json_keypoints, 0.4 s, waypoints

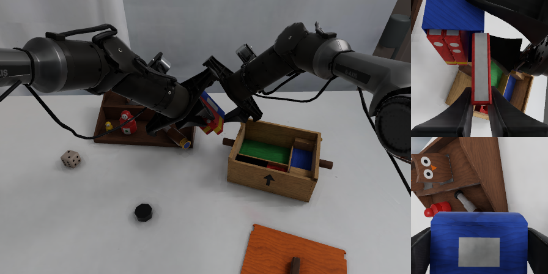R 527 -17 118, 28 65 -71, -24 -67 -71, 81. L 443 -1 149, 39 -59 -71, 12 -73 68, 14. Camera 16 -10 485, 74 1 -67, 1 -100 -1
{"right": {"points": [493.9, -94.7, 203.2, 539.3, 16.8, 153.7, 515.1, -50.3, 82.7]}, "left": {"points": [397.2, 70.4, 234.0, 445.5, -13.2, 160.6, 441.5, 11.6, 137.6]}}

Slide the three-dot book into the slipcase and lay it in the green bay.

{"right": {"points": [487.5, -87.2, 203.2, 523.8, 12.3, 139.4, 510.6, -27.7, 97.4]}, "left": {"points": [399.2, 72.3, 231.9, 446.8, -6.1, 153.8, 444.4, 8.4, 140.3]}}
